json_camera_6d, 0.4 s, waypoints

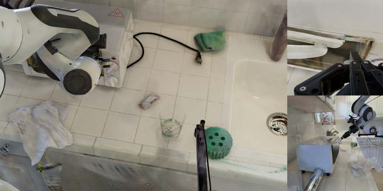R -167 -119 1315, -2 -26 97, 100 -2 1, 0. Camera 1151, 0 -61 -79
{"arm": {"position": [-0.167, -0.119, 1.315], "rotation": [-0.014, -0.966, -0.259, 1.000, -0.018, 0.011], "gripper": 0.000}}

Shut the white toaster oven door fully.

{"arm": {"position": [-0.161, -0.127, 1.337], "rotation": [-0.016, -0.970, -0.244, 0.999, -0.022, 0.024], "gripper": 0.000}}
